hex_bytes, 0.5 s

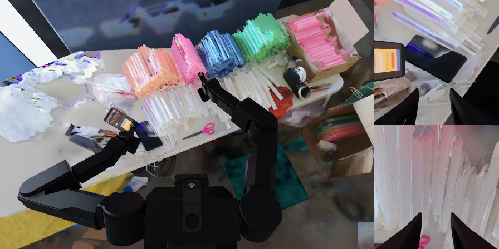R 100 1167 586, -3 98 19, 91 -5 41, 36. L -249 1108 331, 24 86 44, 87 1 -49, 39. Camera 1277, -1 94 34, 100 1 0

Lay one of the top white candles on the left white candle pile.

7C6B5896A6148A08A1A2F800800800800800800988
